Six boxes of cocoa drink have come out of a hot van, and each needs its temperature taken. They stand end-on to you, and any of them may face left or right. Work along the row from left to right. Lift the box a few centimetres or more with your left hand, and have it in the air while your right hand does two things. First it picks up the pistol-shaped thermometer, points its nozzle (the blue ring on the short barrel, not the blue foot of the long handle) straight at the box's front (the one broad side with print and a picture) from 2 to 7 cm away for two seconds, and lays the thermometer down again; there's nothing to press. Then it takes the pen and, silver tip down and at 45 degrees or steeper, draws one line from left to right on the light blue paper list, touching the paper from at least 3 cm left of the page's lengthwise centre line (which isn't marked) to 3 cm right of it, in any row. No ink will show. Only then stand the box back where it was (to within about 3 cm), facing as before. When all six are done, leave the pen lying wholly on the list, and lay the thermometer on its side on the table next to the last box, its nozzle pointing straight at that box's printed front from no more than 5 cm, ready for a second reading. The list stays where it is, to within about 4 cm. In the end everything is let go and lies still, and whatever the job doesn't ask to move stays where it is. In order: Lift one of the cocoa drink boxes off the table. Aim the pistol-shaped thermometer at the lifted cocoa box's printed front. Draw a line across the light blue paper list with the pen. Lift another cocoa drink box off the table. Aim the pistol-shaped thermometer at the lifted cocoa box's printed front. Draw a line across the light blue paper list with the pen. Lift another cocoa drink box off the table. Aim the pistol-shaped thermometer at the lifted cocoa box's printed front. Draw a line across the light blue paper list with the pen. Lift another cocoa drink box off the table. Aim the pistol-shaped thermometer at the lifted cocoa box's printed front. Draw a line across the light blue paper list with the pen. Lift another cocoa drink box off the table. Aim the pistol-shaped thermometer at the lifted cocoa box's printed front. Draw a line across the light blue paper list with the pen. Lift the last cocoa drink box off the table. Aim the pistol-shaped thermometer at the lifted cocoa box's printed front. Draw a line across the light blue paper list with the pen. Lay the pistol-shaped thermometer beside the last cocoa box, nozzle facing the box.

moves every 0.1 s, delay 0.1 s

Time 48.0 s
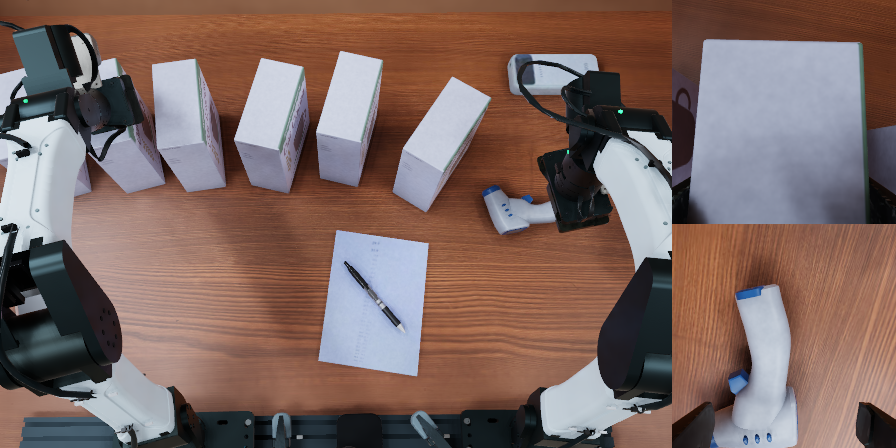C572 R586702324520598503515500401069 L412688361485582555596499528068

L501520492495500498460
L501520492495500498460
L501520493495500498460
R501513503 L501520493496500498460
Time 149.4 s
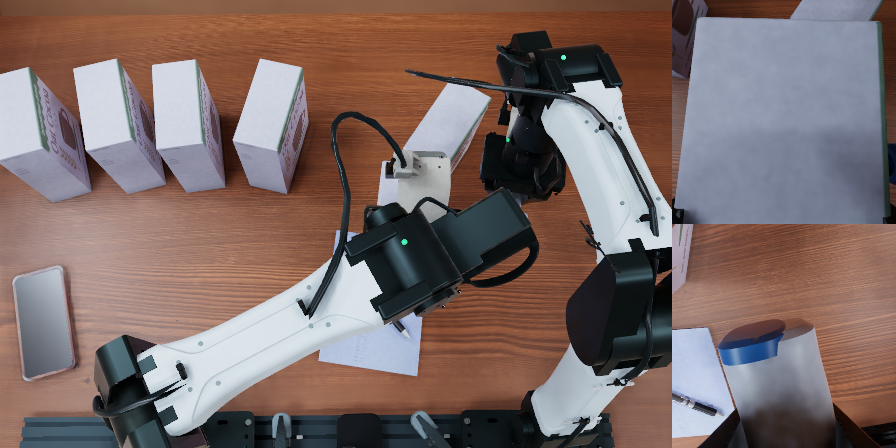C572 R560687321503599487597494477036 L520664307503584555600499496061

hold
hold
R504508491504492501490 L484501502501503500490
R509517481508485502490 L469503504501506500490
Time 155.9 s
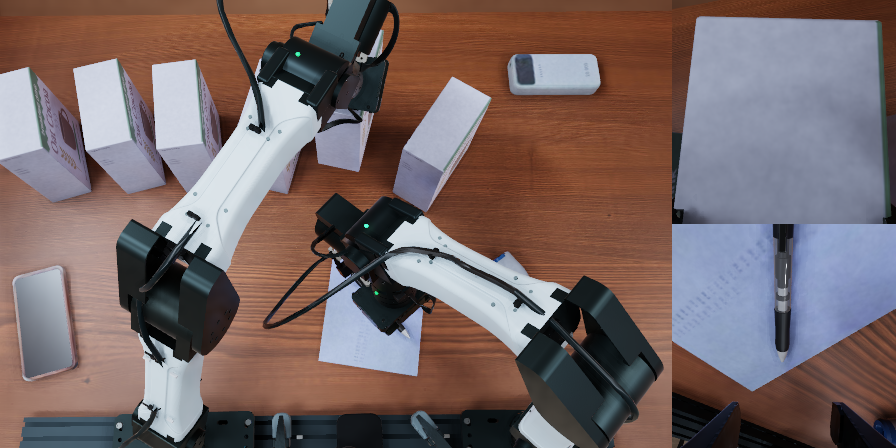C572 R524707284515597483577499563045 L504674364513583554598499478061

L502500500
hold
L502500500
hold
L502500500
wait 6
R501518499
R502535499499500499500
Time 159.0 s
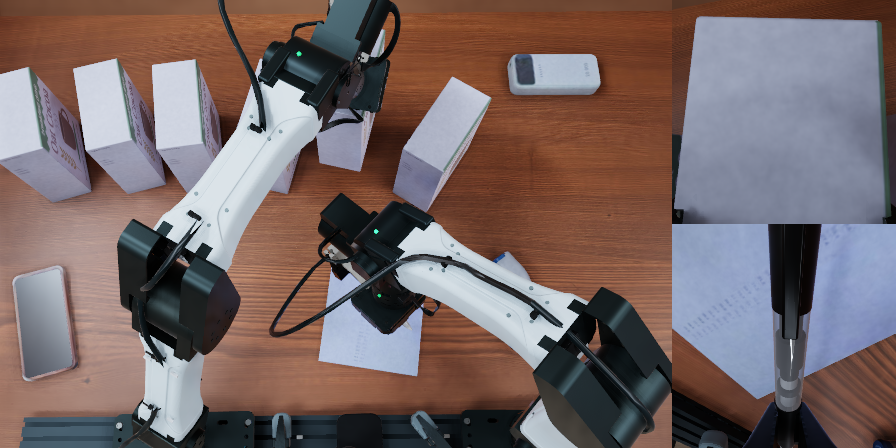C572 R520706285503599488570507571010 L505674364514583554597498477061

R486496495502469528491
R485496495503467528491
R483496494503467529491
R482495493504466530491
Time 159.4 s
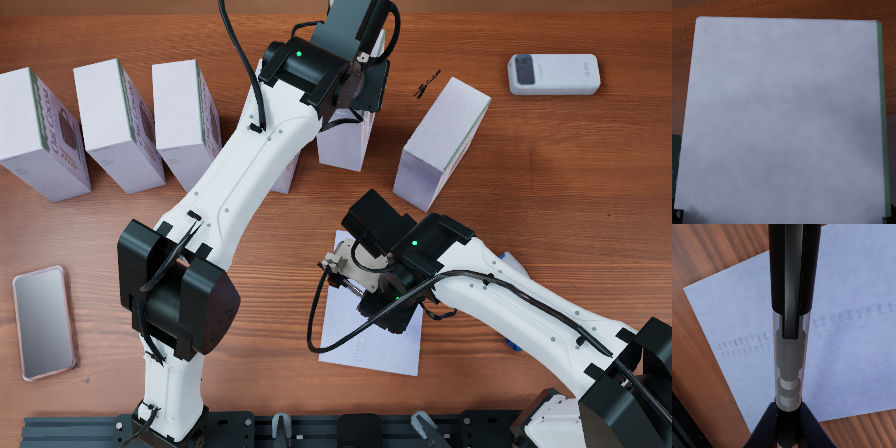C572 R515705286477597490546520587010 L505674364514583554597498477061

R482495492504466531491
R481494492504466531491
R481493492505466532491
R480492491505466533491
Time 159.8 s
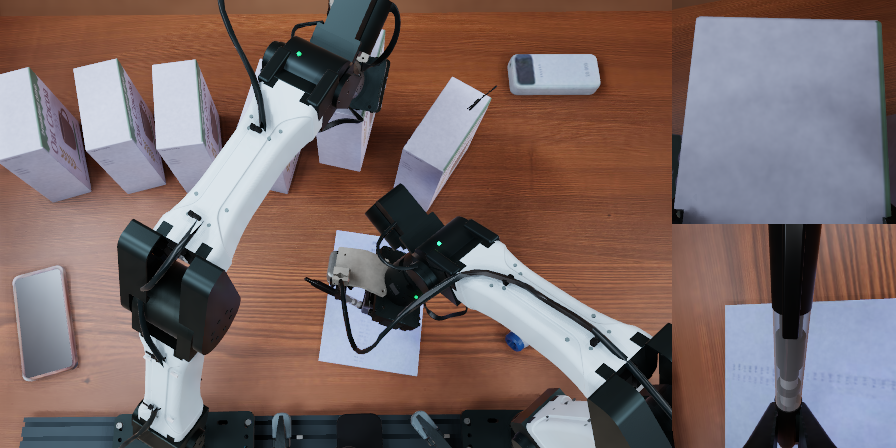C572 R509705286453587484512524596010 L505674364514583554597498477061

R480494490505466533491
R480497490504466533491
R481500491504467533491
R480500494505468535491
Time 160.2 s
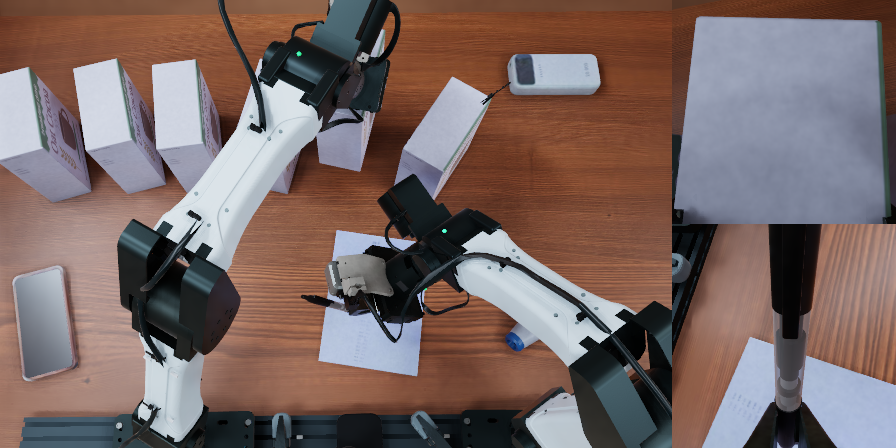C572 R504704284436571470476519595010 L505674364514583554597498477061

R480508502506475530491
R480514510507483524491
R485508510506490517491
R490500507504494511491
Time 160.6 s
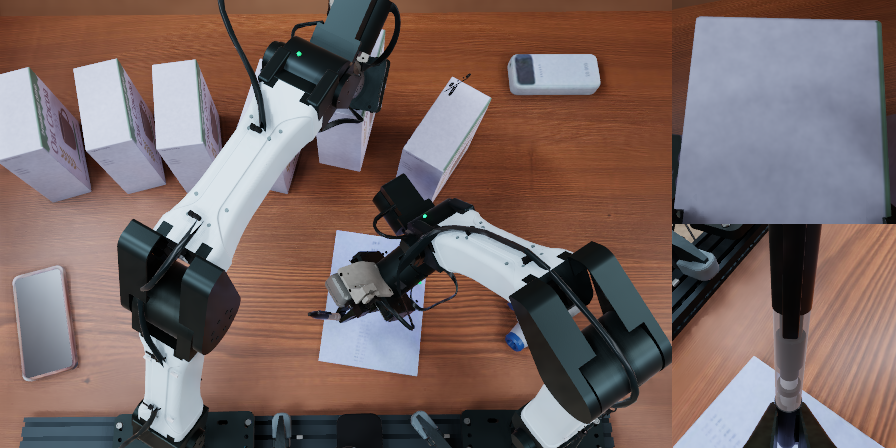C572 R500710283430556455452510587010 L505674364514583554597498477061

R492494507503497509491
R493494508502498507491
R495496507502499505491
R495497507501499505491
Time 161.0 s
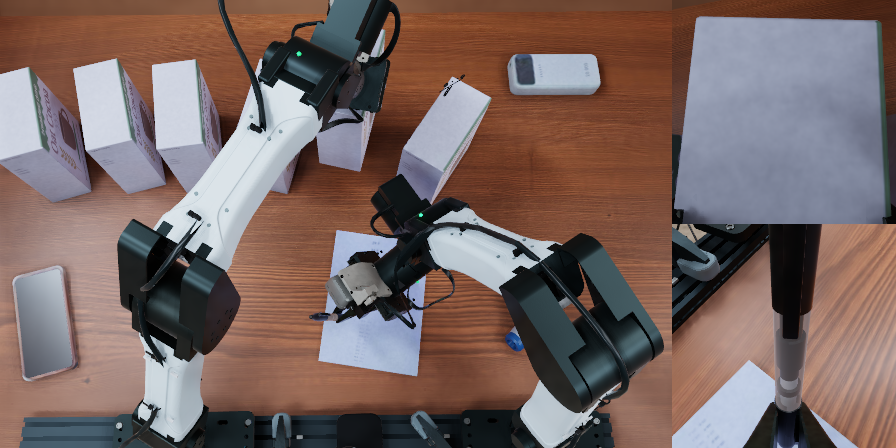C572 R499710283429554454449506586010 L505674364514583554597498477061

R496497507501499504491
R496497507501499504491
R495497507501500504491
R495498507501500504491
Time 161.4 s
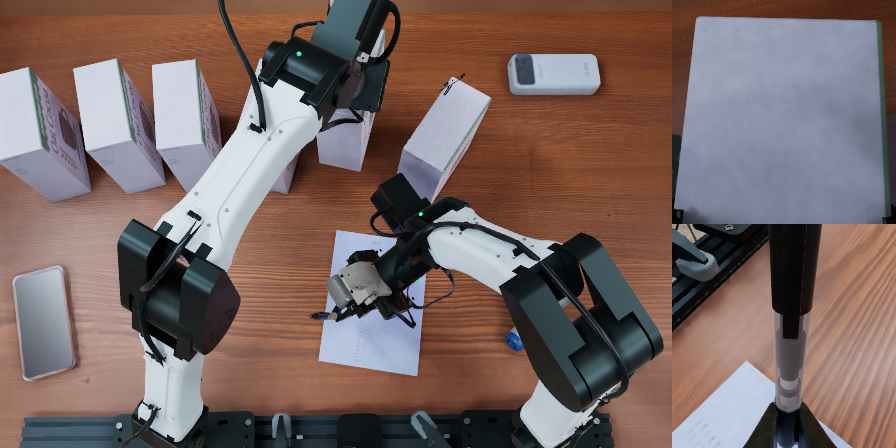C572 R498709284429553454449505586010 L505674364514583554597498477061

R496498506501500504491
R496498506500500503491
R497498505500500503491
R497498505500500503491
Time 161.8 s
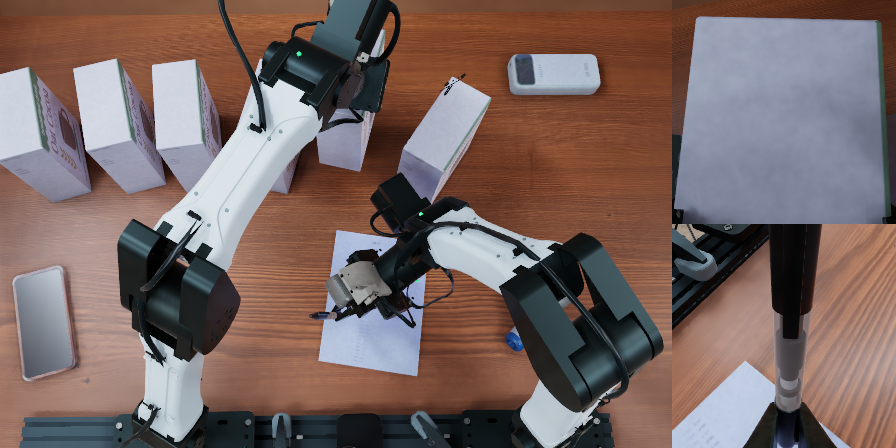C572 R498709284429553455449504586010 L505674364514583554597498477061

R496498505500500503491
R497498505500500503491
R497498505500500503491
R497498505500500503491
R497498505500500503491
R497498505500500503491
R497498505
R497499503
R498499502
R498499502
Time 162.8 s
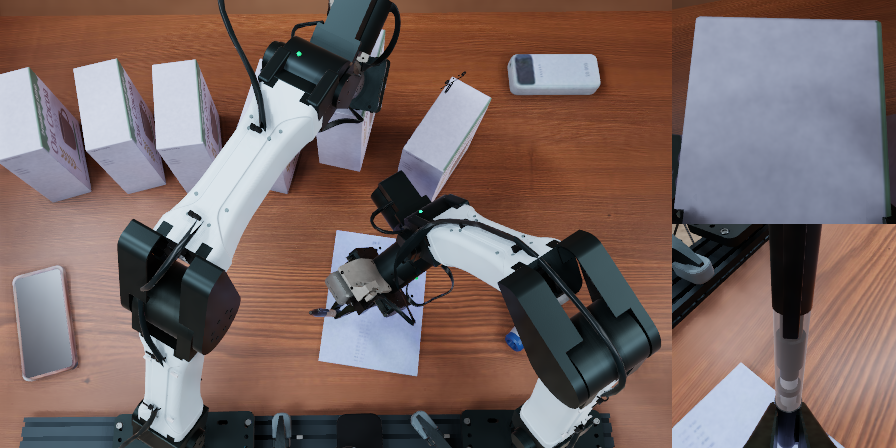C572 R498709285428552455449504586010 L505674364514583554597498477061

R498500502
R498500502
R499499502
R499499502
R498499502
R498499502
R499499501
R499499501
R499499501
R499508501
R500517500
R502525498
R505528493497499498491
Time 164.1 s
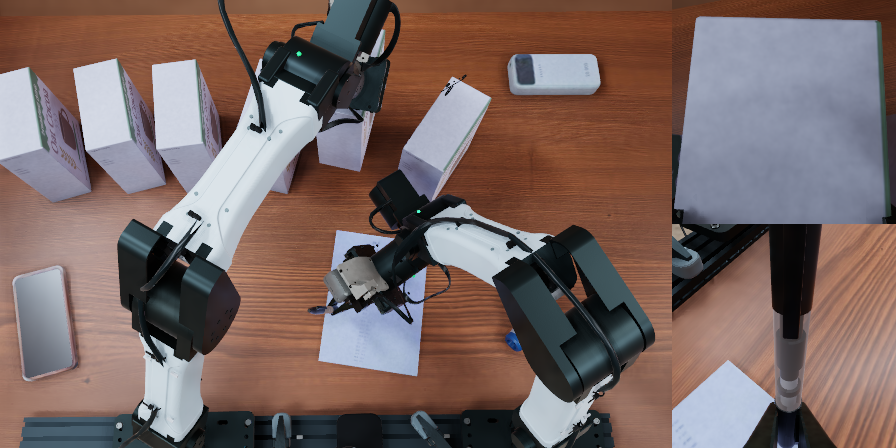C572 R497711286426552456449500586010 L505674364514583554597498477061

R508530489496499498491
R508530489496499498491
R518522488498502499491
R530521485501505497491
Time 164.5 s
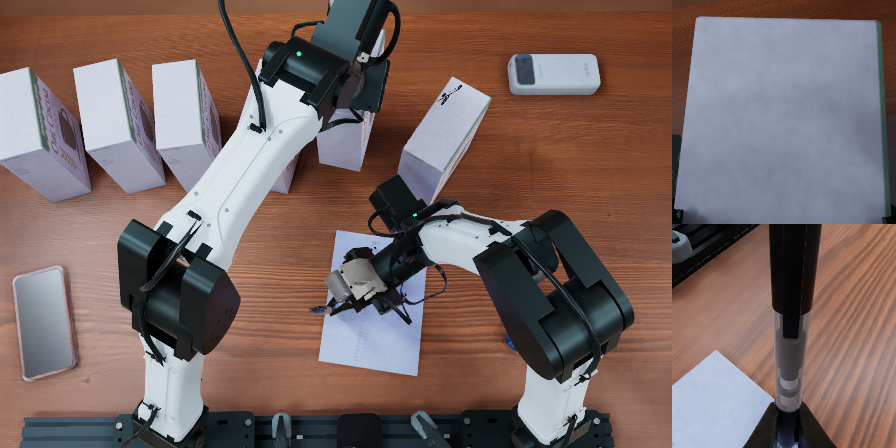C572 R496716287424547455449499586010 L505674364514583554597498477061

R539521483502508494491
R545521484502511490491
R545521486502512488491
R545520487501513488491
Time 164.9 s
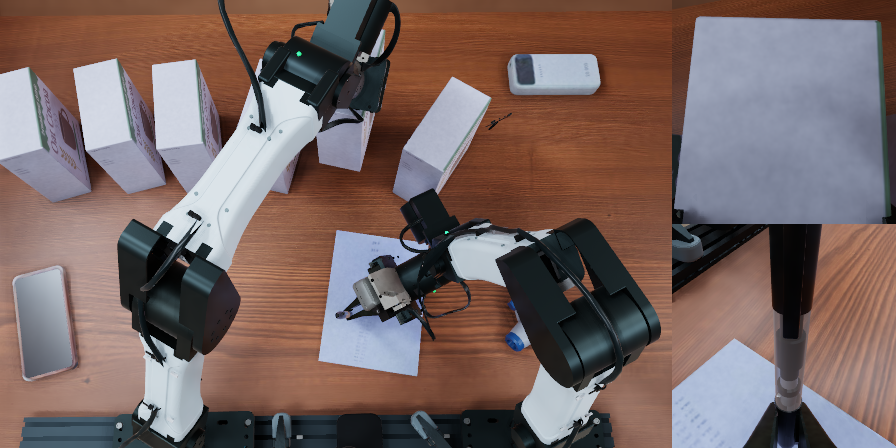C572 R504716285416541464457493590010 L505674364514583554597498477061

R544520488501514487491
R543520488500515487491
R542519488499516487491
R541519489497517487491
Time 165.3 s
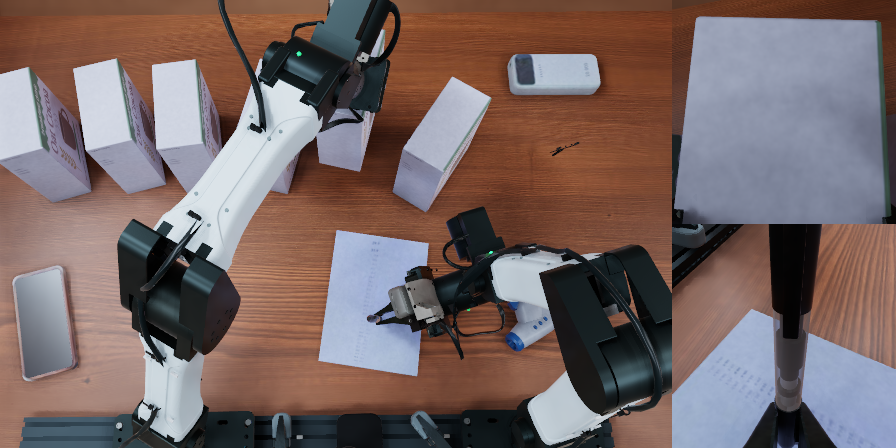C572 R515716284412542478473494596010 L505674364514583554597498477061

R538519489495517488491
R535518490494517488491
R526518489495511488491
R517518490496505488491
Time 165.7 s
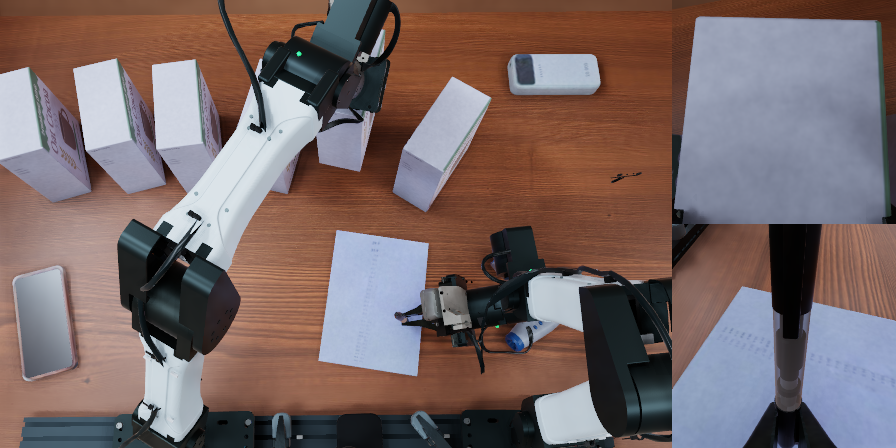C572 R524716284409542493491496599010 L505674364514583554597498477061

R511500491497502488491
R510482493497502488491
R506476500497507481491
R500475511497513477491
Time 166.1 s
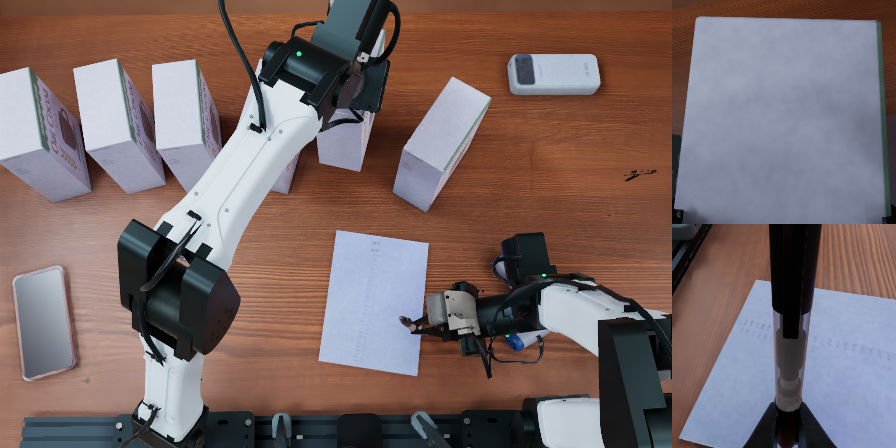C572 R527713281413549494494502600010 L505674364514583554597498477061

R497487510491520471491
R498499507484526468491
R501508507481530465491
R503511509482532464491
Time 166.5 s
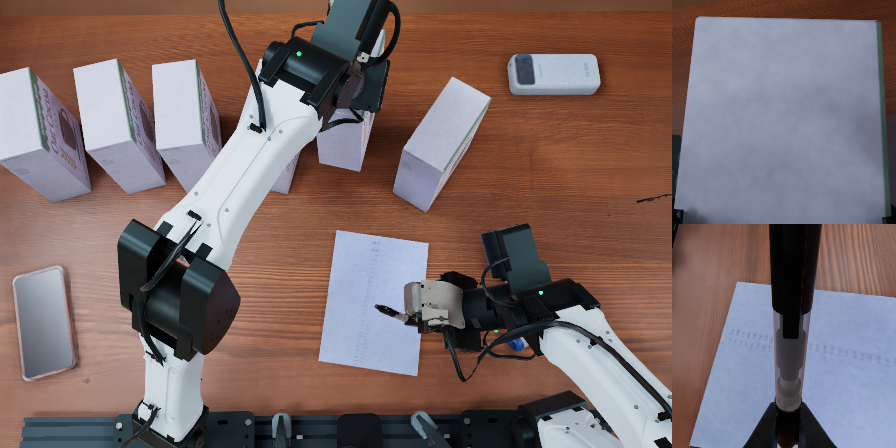C572 R524707282427569499505507600010 L505674364514583554597498477061

R504510512485533463491
R505509513487533463491
R505509513489533463491 L500514500
R504507514492531464491 L500527501
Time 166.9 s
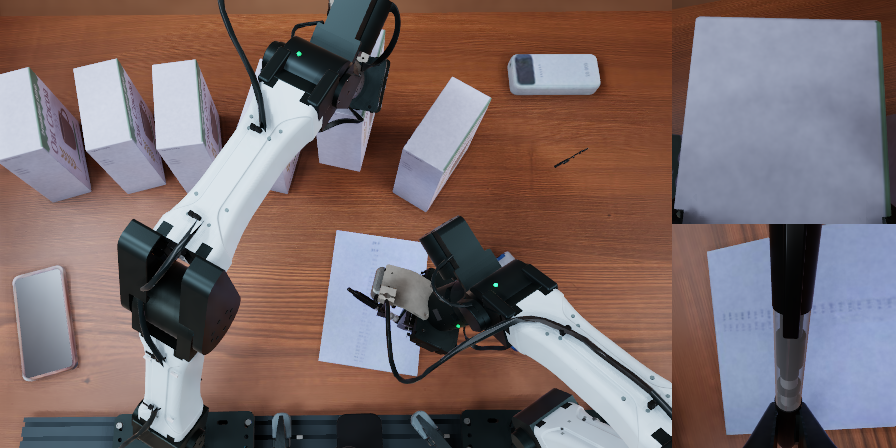C572 R523709281457590495533520592010 L505673364514582555597498477061

R503505513493530464491 L499538497
R501503513494529465491 L495541492496500503490
R500504513496527467491 L496530493
R499506512497525469491 L497522495
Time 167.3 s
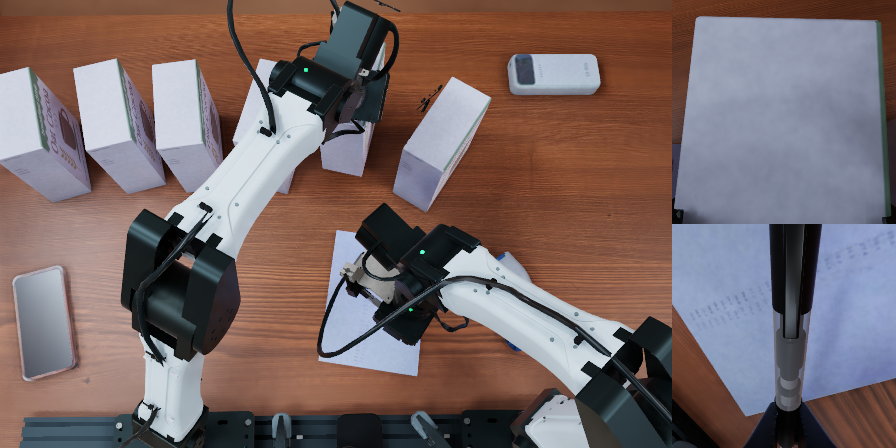C572 R523711282492599486561516578010 L505684365514582555597498477061

R500515510500519476491 L497520495
R501524509502514483491 L497521495
R503528506504508489491 L496517494
R502529506504504493491 L496512494
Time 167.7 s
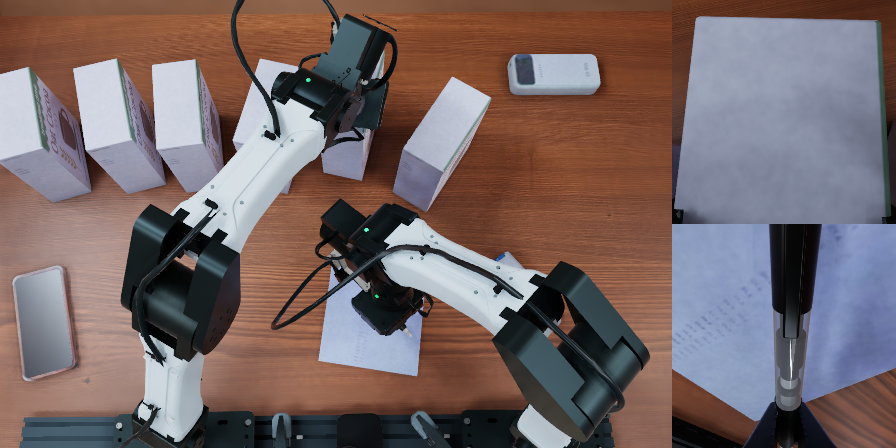C572 R522717284511597479576506565010 L506688365515582555597498477061

R504519503504502495491 L497508494
R509511498502500494491 L497508495
R511506496502500494491 L497507495
R510505496502499494491 L497508495
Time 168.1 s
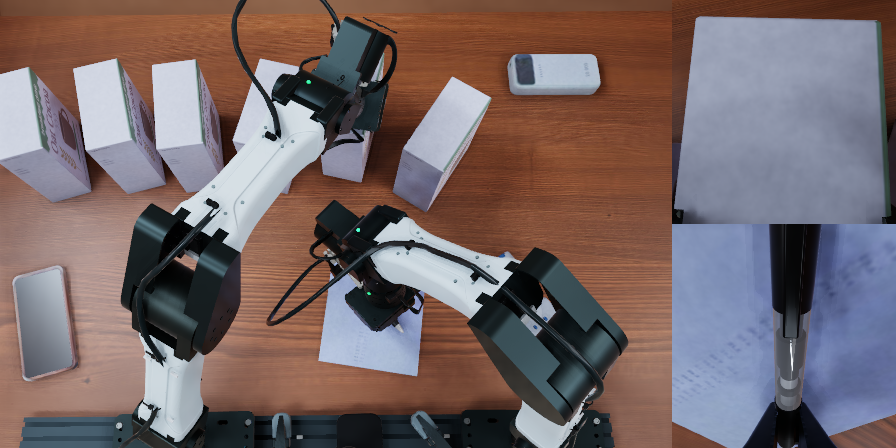C572 R521721286510598480578504563010 L506689365514582555597498477061

R510505496502499494491 L497508495
R510505497502499494491 L497508495
R510505497502499495491 L497508495
R510505497502499495491 L497508495
R510505496502499495491 L497505495
R510505497502499494491 L498501497
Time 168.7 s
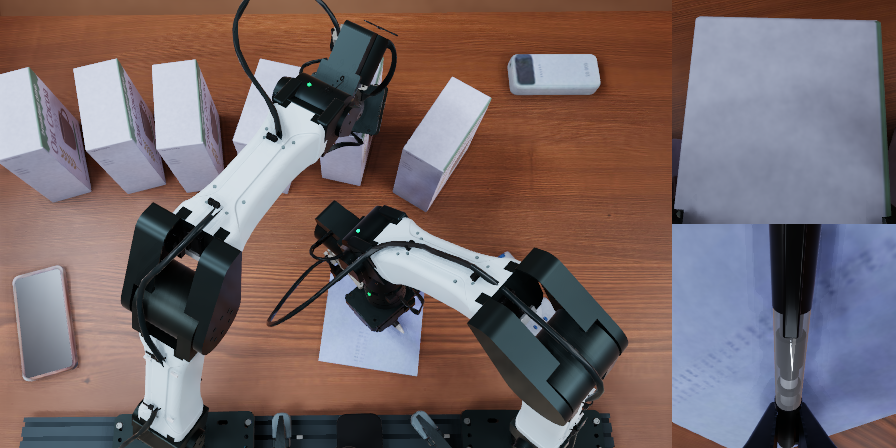C572 R521721286511598480578504563010 L505691364514583554597499477061

R510504497502499495491 L498499499
R509504497502499495491 L498499499
R509504497502499495491 L498499499
R509504497502499495491 L498499499
R509504497502499495491 L498499499
R509504497502499495491 L498499499
R508503498502500495491 L498498499
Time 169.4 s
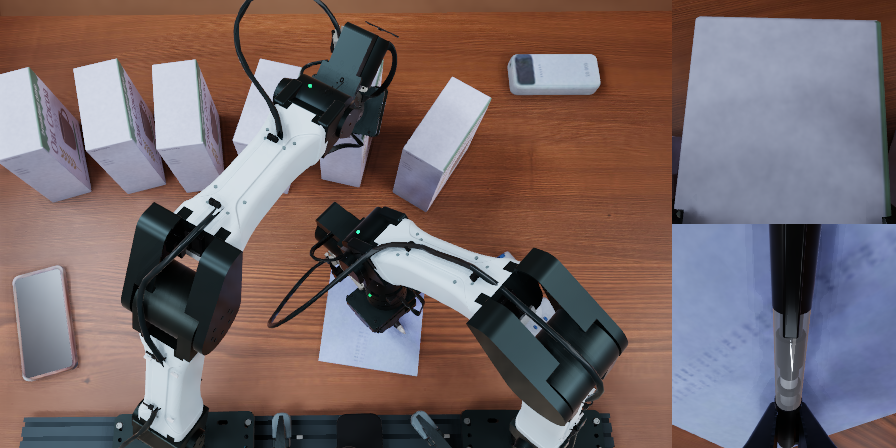C572 R522722285512597481578503563010 L505691364514583554597499477061

R505502499502500497491 L498499499
R503501500 L498498499
R502501500 L498498499
L498498499
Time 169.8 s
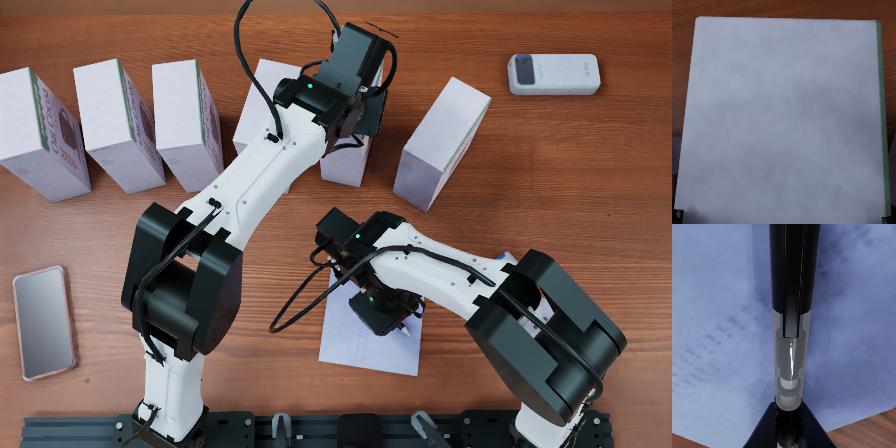C572 R523722285515597482578500563010 L505691364514583554597499477061

L498499499
L498499499
R501500500500500500536 L498499499
R501500499500500500536 L498498499
R501500499500500500523 L498499499500500500535
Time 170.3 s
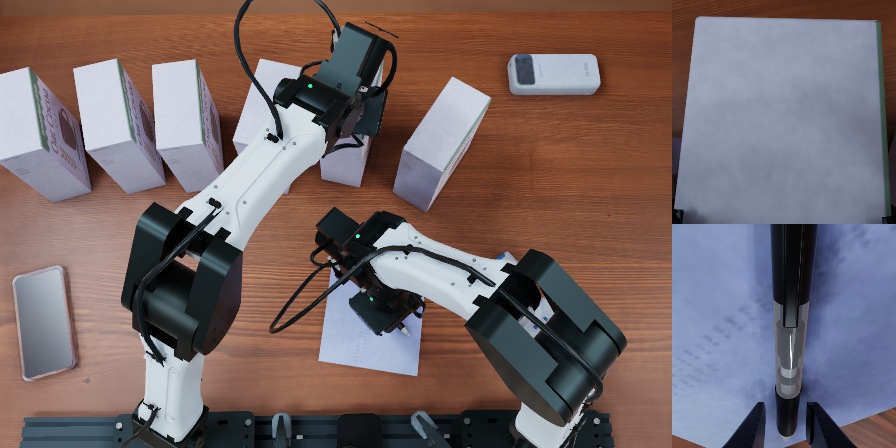C572 R523723285515597482578500563033 L505691364514583554597499477061

L498499499500500500535
R500483500 L498499499500500500526
R500467500 L498499498
R498451503 L497483495
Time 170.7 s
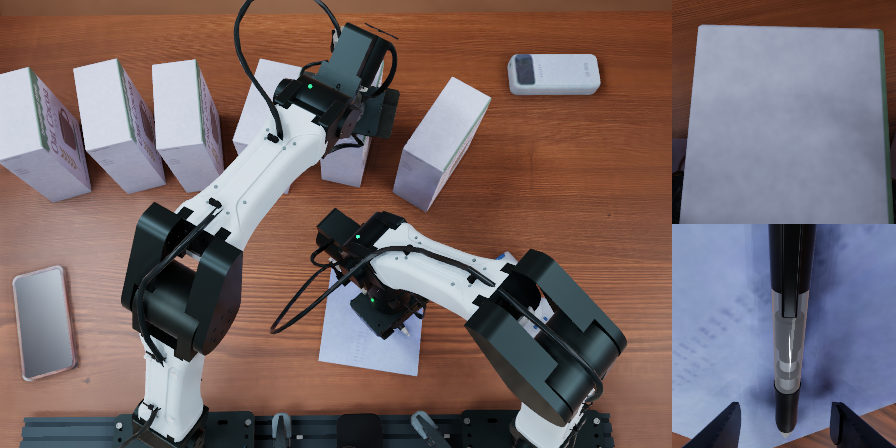C572 R525722283518596480578499563045 L505691364514583555597499477094

R491441512506500506500 L496467492
R502452516510502508525 L497446490
R517466518511505509525 L501427494505501497500
R541479520513508509511 L513433494506503496500
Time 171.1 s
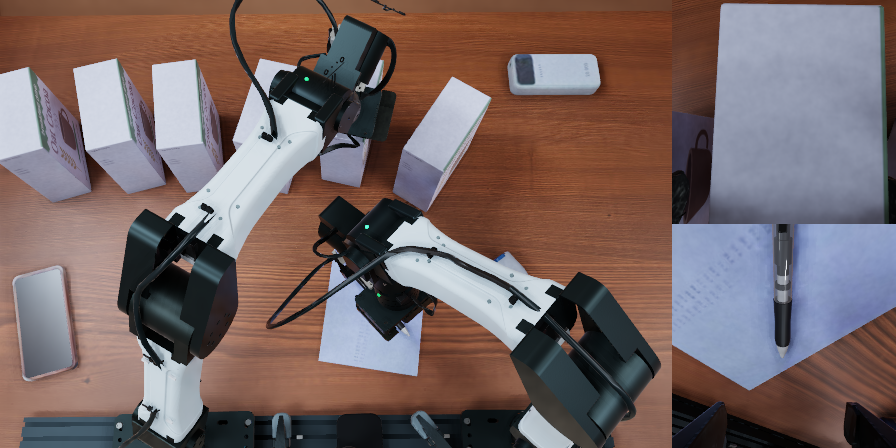C572 R526707284515597482578499562063 L503685360511586550597501477094

R561488520514509509500 L523449491506506496500
R570491519516508509500 L544482484502513498500
R572491519517506509500 L558507478499518500500
R570492518516504508500 L569519476497522501500
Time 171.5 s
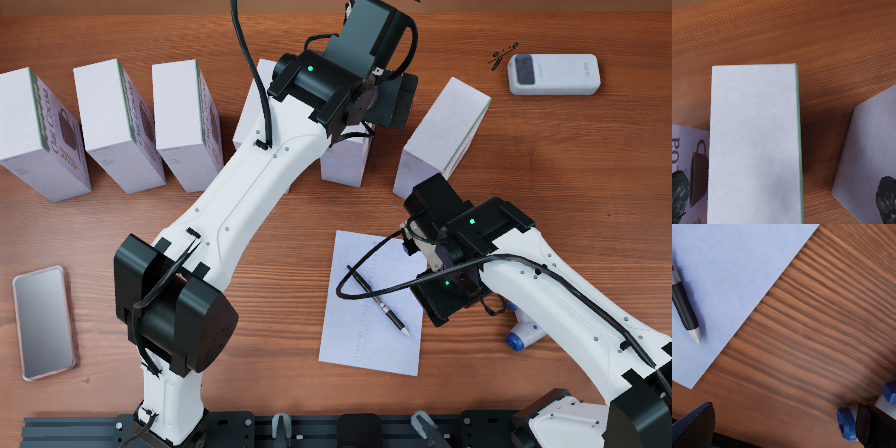C572 R545704290503600497588499547069 L512670357518582555595499470094

R569493517515503508500 L574529476496523501500
R555494513512500507500 L563535481495520502500
R541495509510497507500 L551536483494517502500
R518496505507493506500 L530524492495511501500
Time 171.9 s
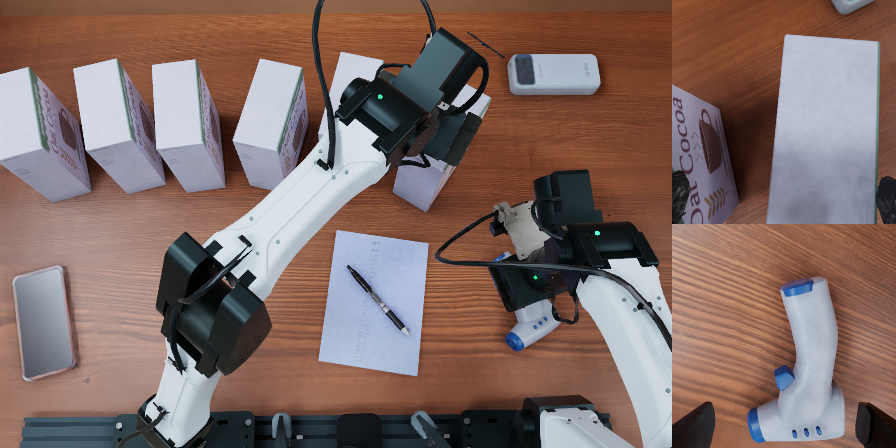C572 R569702296498599513594498533069 L533676349528583548586501449094

R504497502504492504500 L516514498497506500500
R496497501503493503500 L507490505502502497500
R497497501503495503500 L503472510505499494500
R497497500502497503500 L503474509505499494500
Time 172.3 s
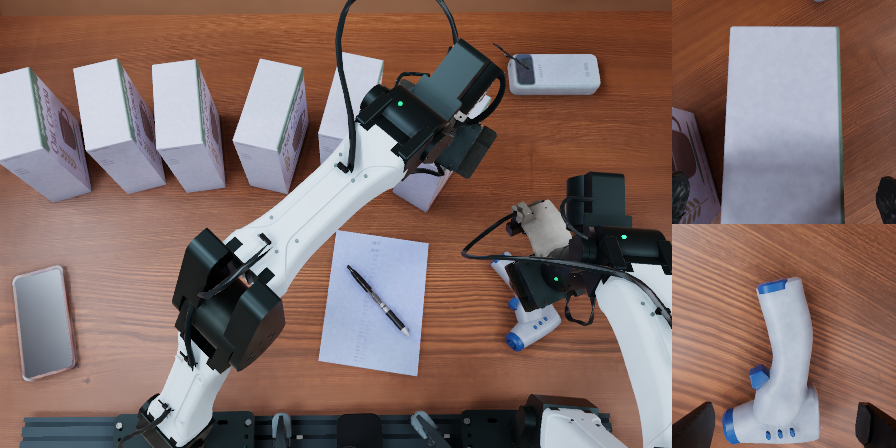C572 R572702297495599516593499537069 L538678347530583546583500444094

R498497500502497503500 L502480506503499496500
R498497501502498502500 L501487502
R498497501502498502500 L501487502
R498497501502498502500 L500490502
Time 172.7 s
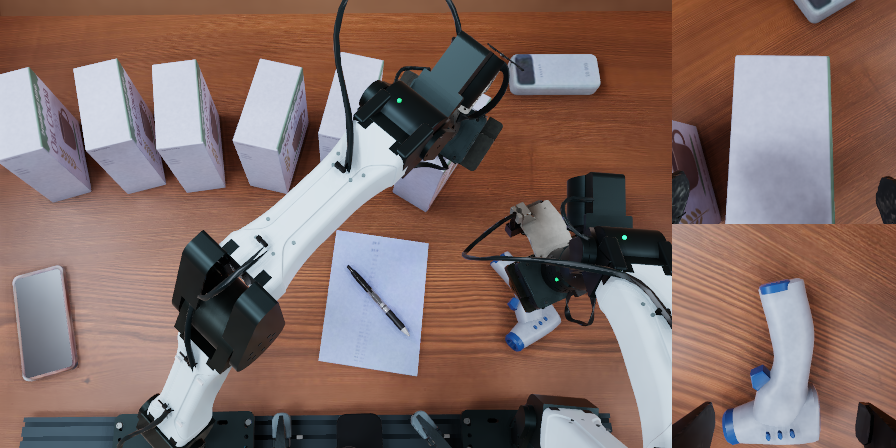C572 R572702297494599516592499538069 L539675349533581548583500444094

R498497501502498502500 L500492502
R498497500502499502500 L500493501
R498497501502499502500 L500494501
R498497501502498502500 L499494501
R498497501502498502500 L499494501
R498497501502499502500 L499494501
R498497501502499502500 L500494501
R498497501502499502500 L499494501
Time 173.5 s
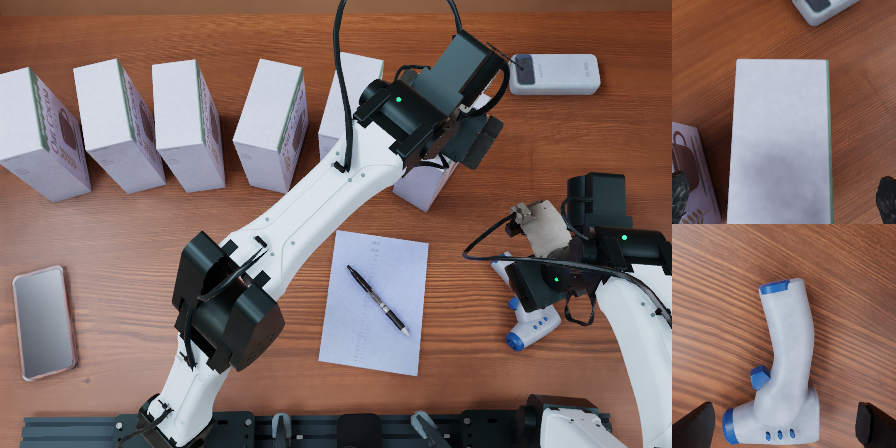C572 R572702297494599516592499538069 L539674349533581549583500444094

R498497501502498502500 L500494501
R498497501502498502500 L500495501
R498497501502499502500 L500495501
R499497500 L500495501
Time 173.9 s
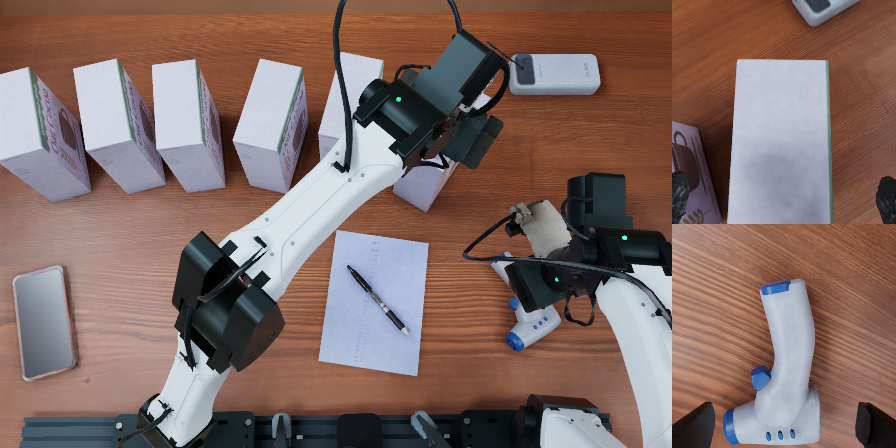C572 R572702297494598516592499538069 L539674349533581549583500444094

R499497500 L500495501
R499498500 L500495501
R499498500 L500496501
R499498500
R499498501
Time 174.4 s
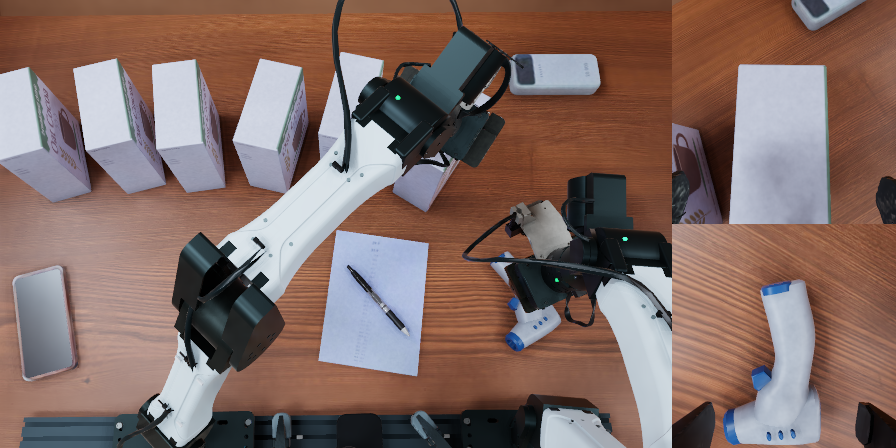C572 R572702297494598517592499538069 L539672349533580549583500444094

R499498501
R499498501
R499498501
R499498501
R499498500
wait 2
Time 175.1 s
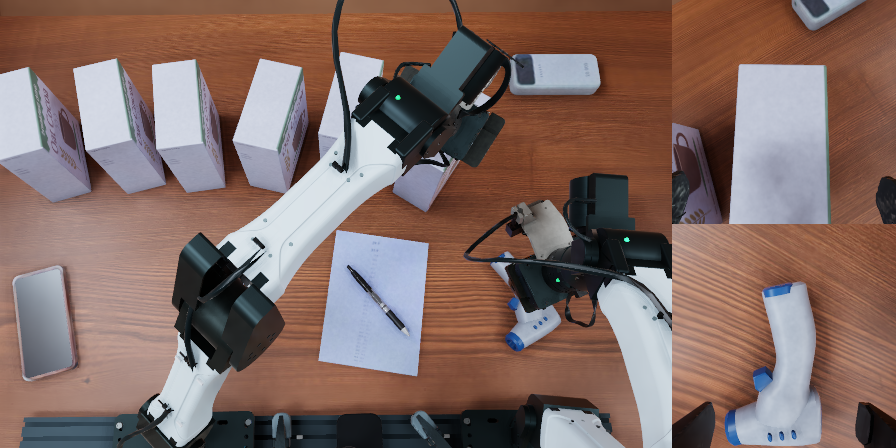C572 R572702297493598518592500539069 L539672349533580549583499444094

hold
hold
L500518502
L501534504499500501500
L498549502498499502500
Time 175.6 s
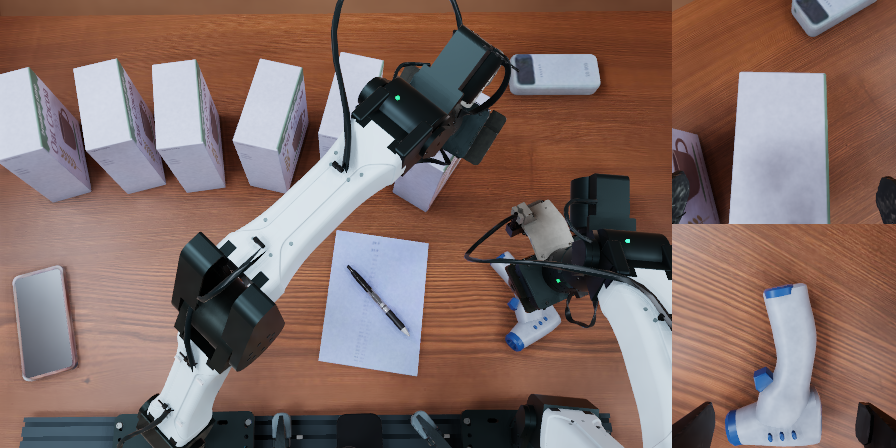C572 R571701297492598518592500539069 L540673350535579551583499445094

L495553501497499503500
L494546500497498502500
L493538500
L494532501499498501500
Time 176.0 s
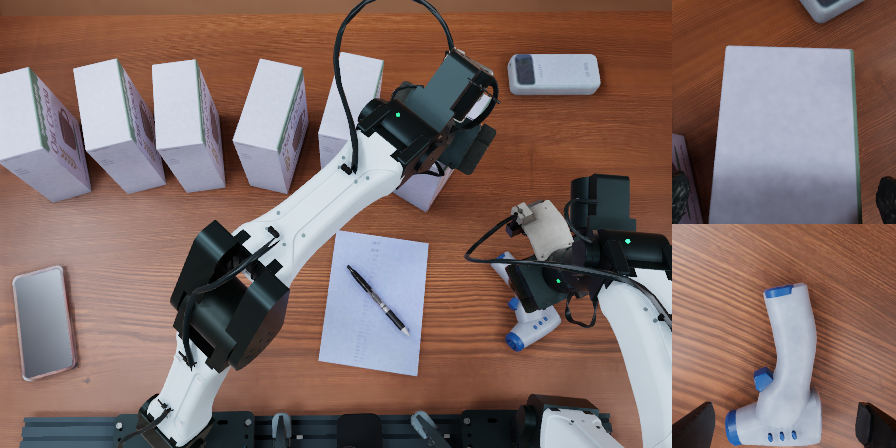C572 R571701297492598518592500539069 L540685352534579551584499446094

L494530500
L495524498498499502460
L495519497498500502460
L496516497498500502460
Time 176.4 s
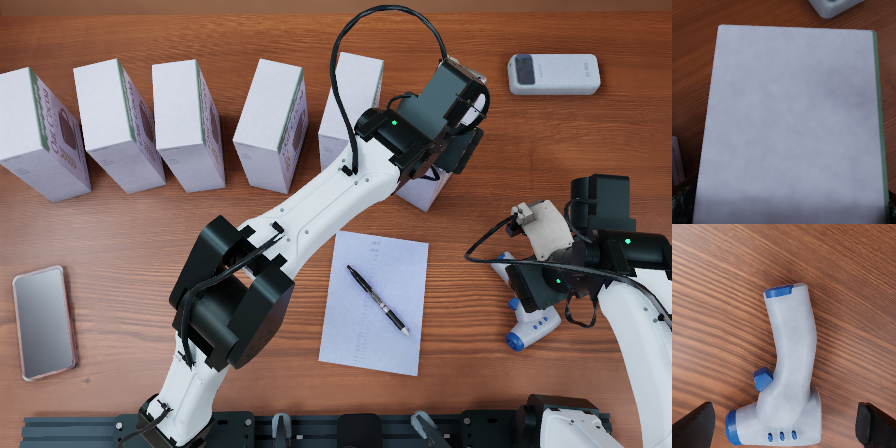C572 R571701297492598518592500539069 L540689353535578552585497447068

L495516496498500502460
L495516496498500502460
L495517496498500502460
R501513502 L495517496498500503460
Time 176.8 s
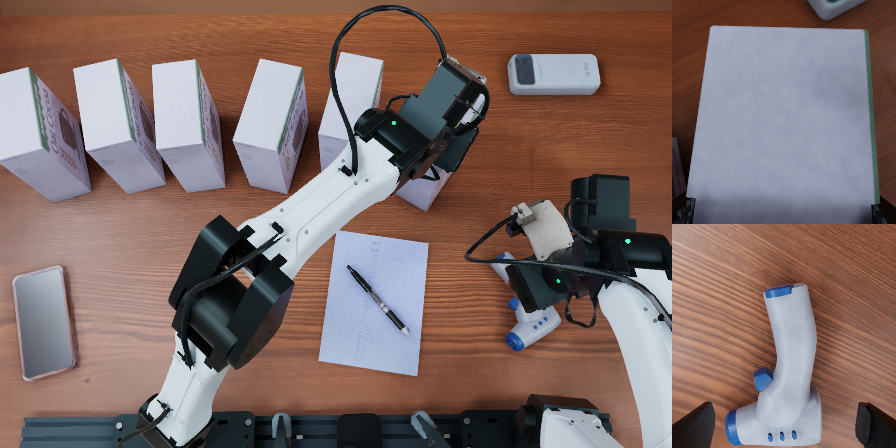C572 R571701297492598518592500539069 L540689353535578552585497447061

R502526504 L495517496498500503490
R501539503498499501500 L498500497499500502490
R500546500496498502500 L500484497500501501490
R499543497495498503500 L502461498
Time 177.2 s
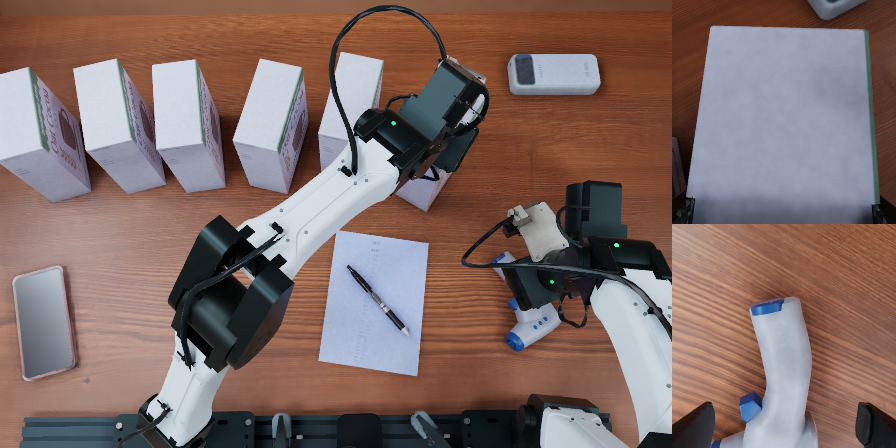C572 R572710299492597521592499539069 L539689352535578551585498447061

R498538495495499503500 L506441501503501498490
R497533496496499503500 L513434506508502494490
R497532495496499503500 L515442507509502494490
R497522495496499502460 L510470502505502497490
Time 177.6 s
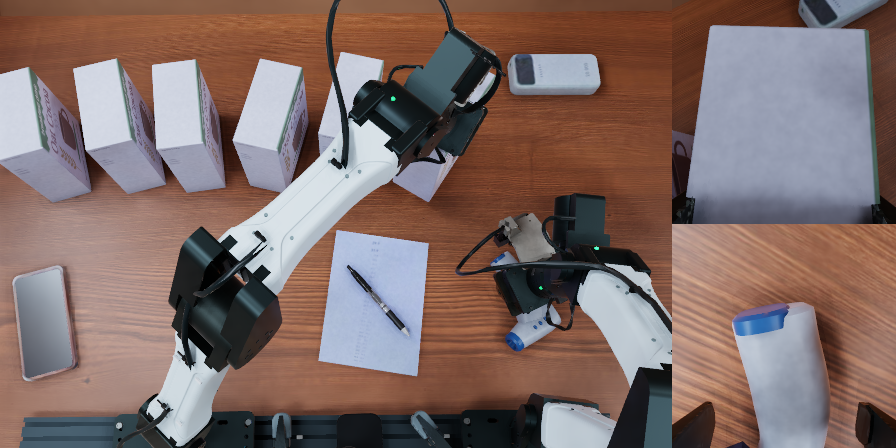C572 R572722299490598519592502540069 L539673352535578552585497447061

R498512495497499502460 L508489501503502499490
R497506496497499502460 L506504500501502501490
R497506496497500501465 L505509498499502502490
R497506496497500501465 L504512497499502503490
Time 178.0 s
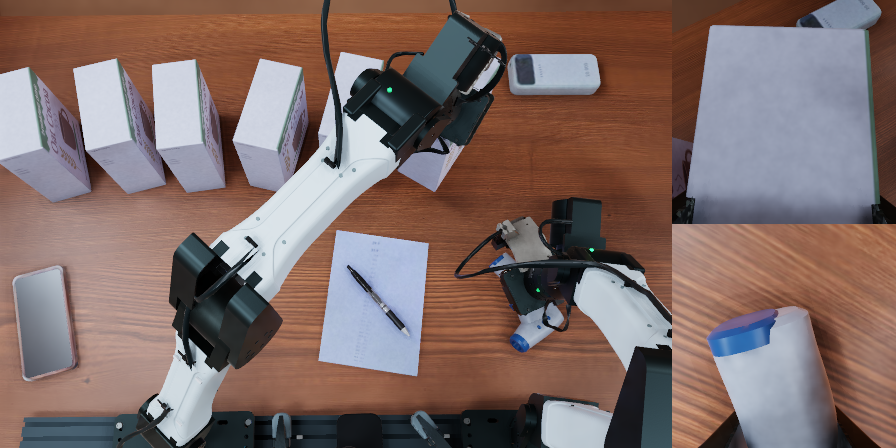C572 R572724299489598519592502540035 L539667352536576553584497447061

R498506496497500501465 L504514497498502503490
R498488497 L503515496498502503490
R499470499498500500490 L503517495498502504490
R501450510500503498490 L504515496498502503490
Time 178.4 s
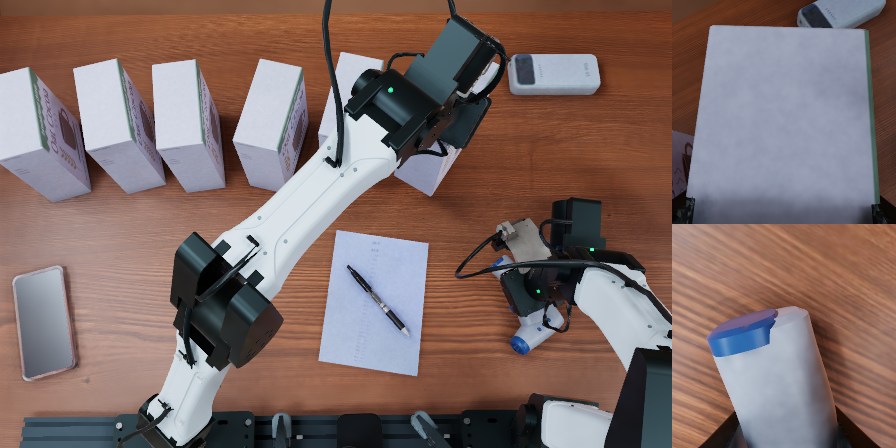C572 R572724296489598514592505540035 L539669352535578552585497447061

R504435531507506497490 L503515496498502503490
R509442547508516495490 L503514497499502503490
R511456551505525495490 L504514497499502502490
R512472553500534496490 L504514497499502502490
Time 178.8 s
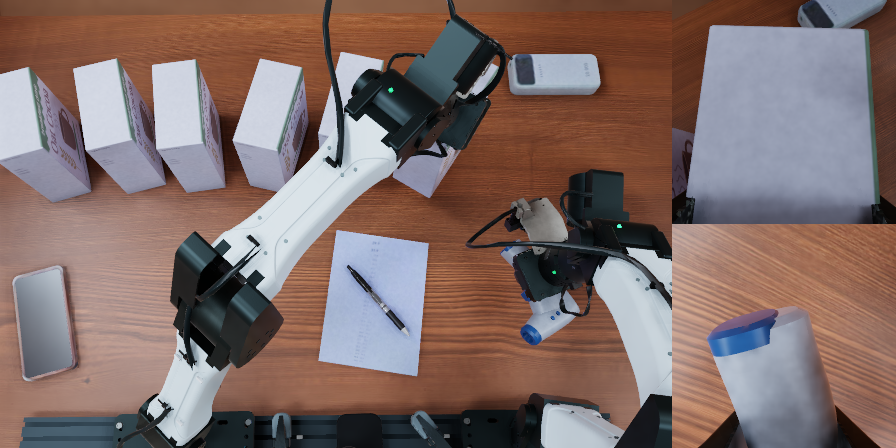C572 R573707302490598516594504533035 L538670351534579551585498447061

R512481552497540497490 L505511498
R512484553497543497490 L506509498
R512482555498544497490 L506508498
R512482556498545497490 L505508498
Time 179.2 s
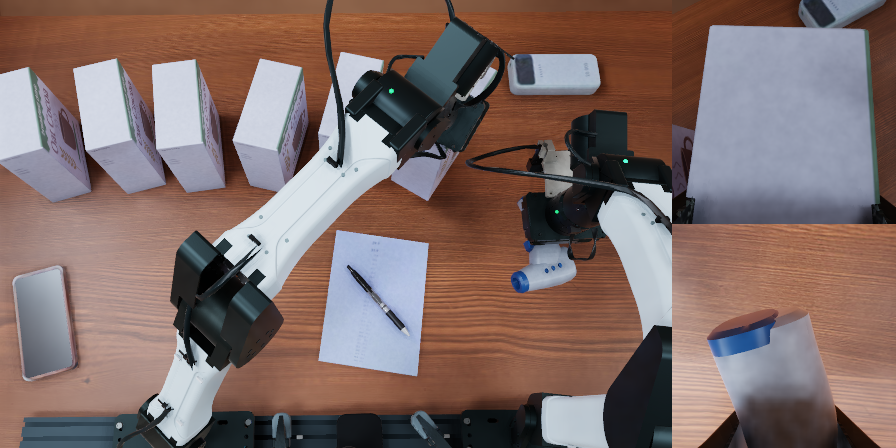C572 R576702317497599513600503498035 L538671351534579551585498447061

R512483556498545497490 L505508499
R511484555498545497490 L505508498
R510484554499545497490 L506508498
R509487547500539497490 L506508498
